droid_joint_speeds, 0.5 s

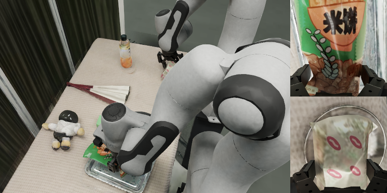R joints -11 3 -21 -162 -11 154 27, 258 -426 40, -22 1 -97, -97 6 22, 72. L joints 14 -15 -33 -172 -22 157 -31, 302 184 92, 0 0 -100, -20 -98 0, 74. Camera 93 534 987, 20 -59 -78, -95 -32 0

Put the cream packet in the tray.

[0.03, -0.37, 0.04, 0.01, -0.13, -0.38, 0.00, 0.15, 0.25, -0.22, 0.33, 0.00, 0.17, -0.23, 0.42, 0.13]
